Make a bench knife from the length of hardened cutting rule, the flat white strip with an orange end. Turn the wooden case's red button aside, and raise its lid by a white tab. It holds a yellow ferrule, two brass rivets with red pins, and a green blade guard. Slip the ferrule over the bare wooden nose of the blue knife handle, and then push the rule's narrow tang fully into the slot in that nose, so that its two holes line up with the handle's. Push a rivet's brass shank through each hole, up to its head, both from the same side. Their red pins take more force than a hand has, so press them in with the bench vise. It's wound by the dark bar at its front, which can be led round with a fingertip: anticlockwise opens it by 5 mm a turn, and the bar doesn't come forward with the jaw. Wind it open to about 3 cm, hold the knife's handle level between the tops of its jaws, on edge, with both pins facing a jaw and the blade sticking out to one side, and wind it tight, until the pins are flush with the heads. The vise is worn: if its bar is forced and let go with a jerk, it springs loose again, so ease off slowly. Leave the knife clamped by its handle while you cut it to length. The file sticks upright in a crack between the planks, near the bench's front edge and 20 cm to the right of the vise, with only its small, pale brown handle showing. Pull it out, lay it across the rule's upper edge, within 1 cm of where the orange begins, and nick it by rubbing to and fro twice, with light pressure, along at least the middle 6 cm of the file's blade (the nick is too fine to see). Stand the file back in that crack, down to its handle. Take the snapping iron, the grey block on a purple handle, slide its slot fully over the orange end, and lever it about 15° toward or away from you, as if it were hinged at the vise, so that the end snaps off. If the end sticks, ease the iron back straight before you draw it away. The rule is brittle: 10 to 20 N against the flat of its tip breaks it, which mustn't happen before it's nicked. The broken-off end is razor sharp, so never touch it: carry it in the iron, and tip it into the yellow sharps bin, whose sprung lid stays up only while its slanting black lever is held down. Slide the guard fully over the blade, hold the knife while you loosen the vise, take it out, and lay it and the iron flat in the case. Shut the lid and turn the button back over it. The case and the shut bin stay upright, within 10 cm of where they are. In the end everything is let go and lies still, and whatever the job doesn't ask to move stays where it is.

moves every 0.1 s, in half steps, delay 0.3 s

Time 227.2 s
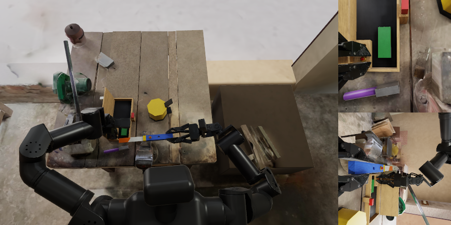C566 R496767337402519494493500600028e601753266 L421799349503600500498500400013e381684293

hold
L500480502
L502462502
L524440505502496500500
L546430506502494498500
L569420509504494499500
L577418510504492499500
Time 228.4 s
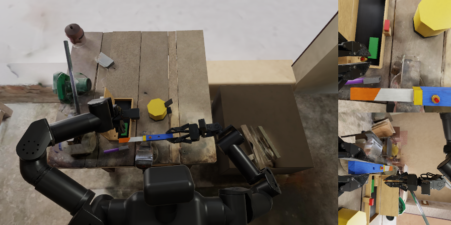C566 R496767337402519494493500600028e601753266 L438775350504600501509501400013e388674296

L588428504502492498500
L581448495
L574468488502498500500
L567478481
L568490475
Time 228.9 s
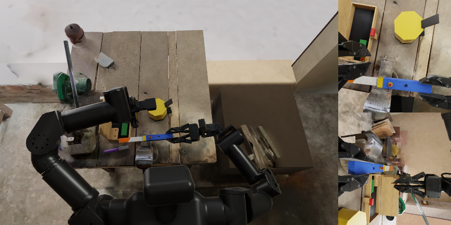C566 R496767337402519494493500600028e601753266 L459757351505600502518501402013e400668304

L565504468498502502500
L559510468e553474509
L539506481e539466497
L522504489
L522508485502502502500
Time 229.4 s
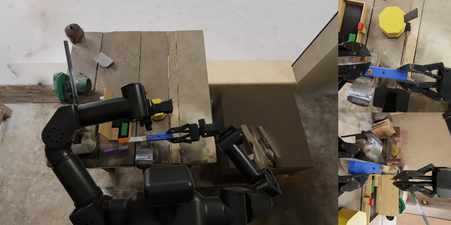C566 R496767337402519494493500600028e601753266 L477755344505600501518500402013e413665309

L523510481
L520508485e523484497
L518506488e521480495
L509504493500502502500
L507504493
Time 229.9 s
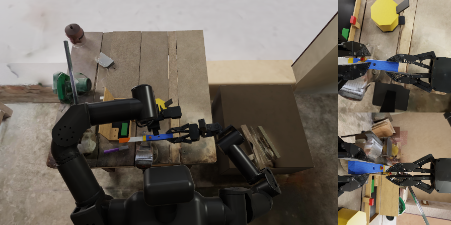C566 R496767337402519494493500600028e601753266 L484757340504600501517500401013e420661310

L509504493
L511506491
L511506491
L505502495
hold
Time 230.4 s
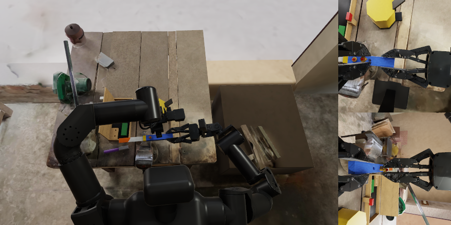C566 R496767337402519494493500600028e601753266 L487758337504600501516500401013e424659309

hold
hold
L498506500
L494512499
L492514497
L493512495
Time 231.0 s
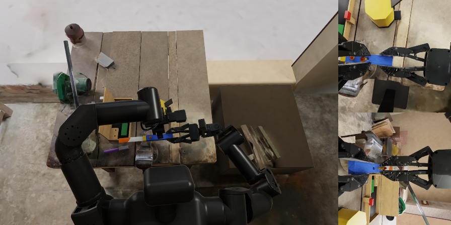C566 R496767337402519494493500600028e601753266 L488759337504600501516500401013e425659310

L496514497
L498516498
L498516498
L498514498
L501516496
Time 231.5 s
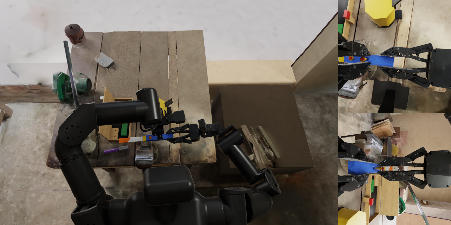C566 R496767337402519494493500600028e601753266 L487762337504600501516500401013e424661310

L500516498
L500516498
L498510498
L500506498
hold
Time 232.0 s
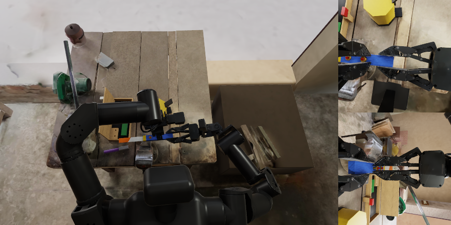C566 R496767337402520494494500600028e601753266 L487765337504600501516500401013e424662311

hold
hold
L500502498500502500514
L500502498500502500512
L498500500500500500509
L498500500
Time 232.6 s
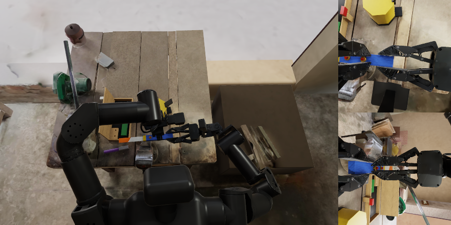C566 R496767337402520494494500600028e601753266 L487766336504600501516500401014e424663312

hold
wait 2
L500478500501500496500
L502456502501498490500
L508456513507496477500
L512468518511494467500
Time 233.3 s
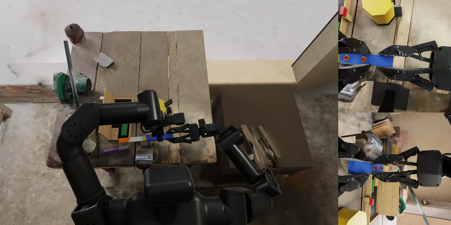C566 R496767337402519494494500600028e601753266 L487766336504600500516500401024e422663311

L508476515511492463500
L508478513509492463500
L506478513509492463500
L506478513509492463500
L507480511509492463500e418566463
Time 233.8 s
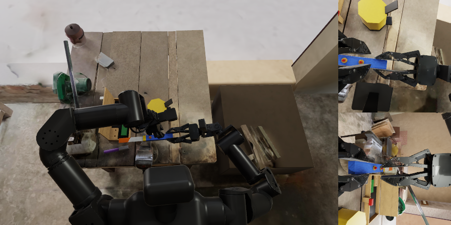C566 R496767337402519494493499600028e601753266 L490758339528596508520502402024e406666306

L509480511509492463500e427570460
L509482509507494463500
L507482511507494465500
L507484511507492465500
L507484509507492463500
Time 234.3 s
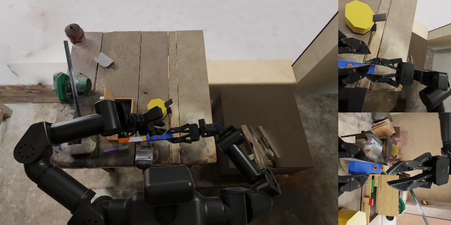C566 R496767337402519494493499600028e601753266 L493752343558579519527504404024e385680296

L503488506507492463500
L503490506507492465500
L501492504507492467500
L500492502507494465500
L494496499505492464500
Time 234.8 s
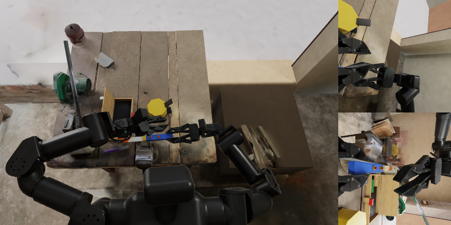C566 R496767337402519494493499600028e601753266 L497745347579553530534503406024e374693285

L490502497503490464500
L485506494503490466500
L481512489503490466500
L472516482503488466477e496548473
L465524475500486468476e497550475
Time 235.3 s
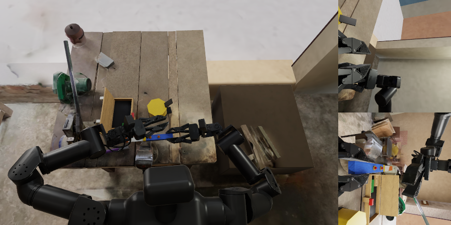C566 R496767337402519494493499600028e601753266 L497740348590521539540498408024e370704277

L452534465498486469485
L448542455496488473500
L455540462494490481500
L457538462496490485500
L451532457498490486500
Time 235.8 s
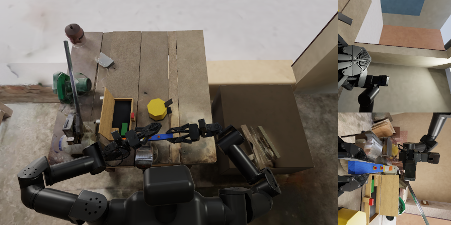C566 R496767337402519494493499600028e601753266 L488740342587491549547489413000e369714271

L450538453494490485500
L468528471495494491500
L470528470497494492500
L457524462500492486500
L452538453496490483500
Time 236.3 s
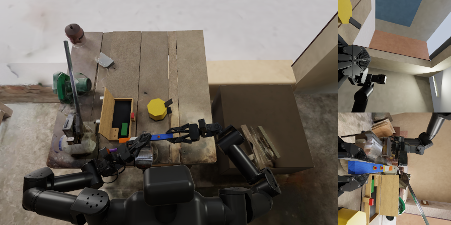C566 R496767337402519494493499600028e601753266 L476747332580479556553479418000e369720266

L472528468495494491500
L474528466495496491500e506526483
L457524462498492486500
L452538451496490483500
L472528466497494492500
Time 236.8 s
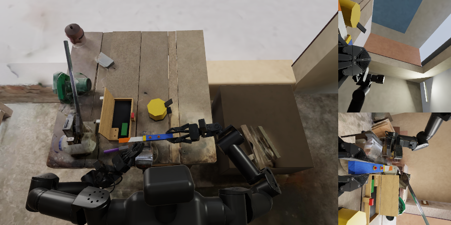C566 R496767337402519494493499600028e601753266 L467751324573470562555472422000e371726264

L476530468497494494500
L463530461497492492500
L460544452493490491500e508536396
L471536464491492493500
L475548460490490499500
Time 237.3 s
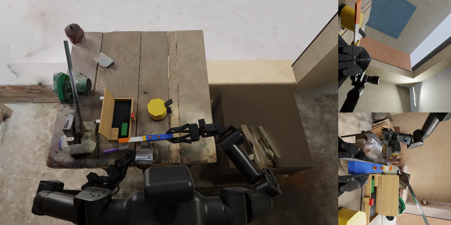C566 R496767337402519494493499600028e601753266 L457756315564463567557465426000e373734259

L476554456490488503500
L472562454487488504500
L482542467492492503500
L492546473491492509500
L496558469490492515500
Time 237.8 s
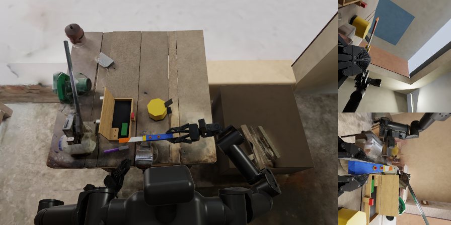C566 R496767337402519494493499600028e601753266 L450766306557465574562460432000e376740241

L497572465485490518500e518504440
L502572468485490522500e517498434
L506572469483490524500
L503560476485492520500
L505558478487494520500
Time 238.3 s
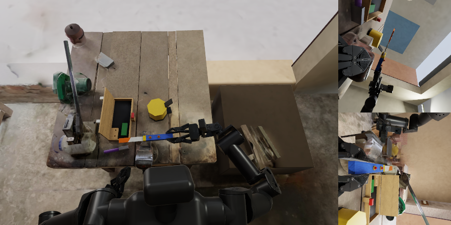C566 R496767337402519494493499600028e601753266 L448780299555478581572462441000e379741230

L507560479487494522500
L507554481489494521500e516494460
L504530488494496511500e514496468
L503522490495496507500
L505526491495498509500
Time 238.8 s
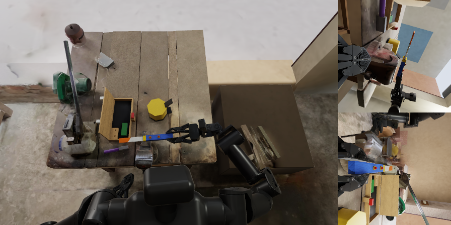C566 R496767337402519494493499600028e601753266 L450796293552499586582471450000e381740220

L505524493495496509500
L505520495495498507500
L505516495497498506500
L503514496497498506500
L503514496497498506500
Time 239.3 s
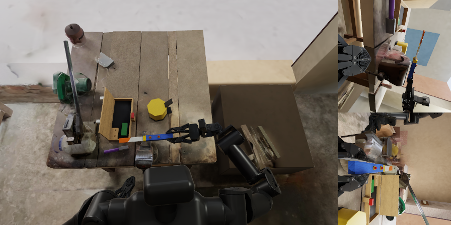C566 R496767337402519494493499600028e601753266 L451803291549508587586476454000e384739215

L503512496497500506500
L503514496497498506500
L502508498
hold
hold
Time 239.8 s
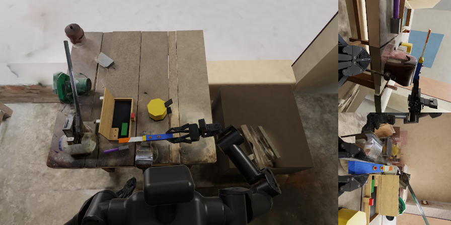C566 R496767337402519494493499600028e601753266 L451807290547513587587479456000e384739214

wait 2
L515504526
L528508550
L543508556501504496500
L554514548499508492500
L538510529501506494500
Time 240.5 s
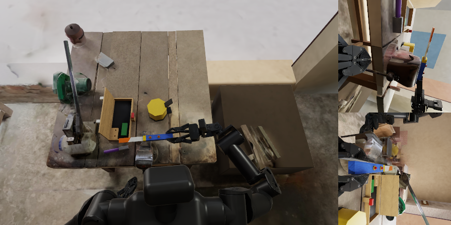C566 R496767337402519494493499600028e601753266 L453809292546515587588480457000e385740214

L543504514504504488500
L561506500504508482500
L573504500505508478500
L570488501513502478500
L568472501519498476500
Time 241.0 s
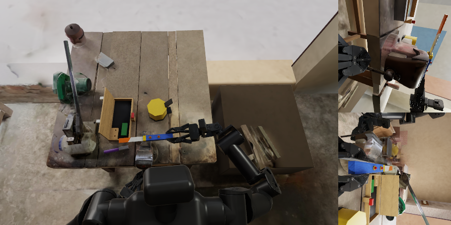C566 R496767337402519494493499600028e601753266 L465811299552510585584473452000e391748217

L561474500517498482500
L563452500521496491500
L571426499531492496500
L561404500527492508500e545490448
L540400501515494520500e503456430
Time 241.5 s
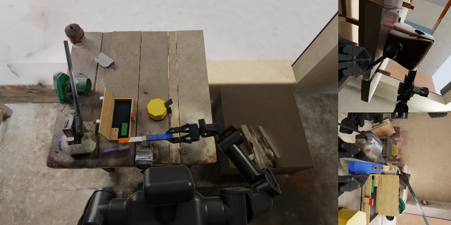C566 R496767337402519494493499600028e601753266 L481806299553491584578466447000e406759215

L500388500508498527500
L478388497502504531500
L444398496496510532500
L420414495492514529500
L420446493489512521500
